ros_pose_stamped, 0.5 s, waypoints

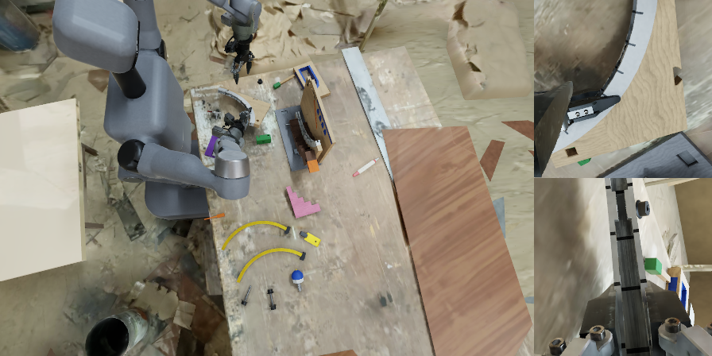R 355 117 71, 37 83 -42, 21 37 90, 18. L 332 208 187, -13 -22 -97, 59 77 -25, 87. Camera 379 -507 1088, 3 26 -96, 100 -8 1
right_pose: {position: {x: 0.3549, y: 0.1167, z: 0.0707}, orientation: {x: 0.195, y: 0.821, z: 0.527, w: 0.101}}
right_gripper: {position: 0.0180}
left_pose: {position: {x: 0.3316, y: 0.2080, z: 0.1873}, orientation: {x: -0.315, y: -0.940, z: 0.126, w: 0.026}}
left_gripper: {position: 0.0865}

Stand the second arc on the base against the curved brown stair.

right_pose: {position: {x: 0.3882, y: 0.0690, z: 0.1073}, orientation: {x: 0.303, y: 0.848, z: 0.427, w: 0.080}}
right_gripper: {position: 0.0000}
left_pose: {position: {x: 0.3315, y: 0.2080, z: 0.1873}, orientation: {x: -0.315, y: -0.940, z: 0.126, w: 0.026}}
left_gripper: {position: 0.0798}
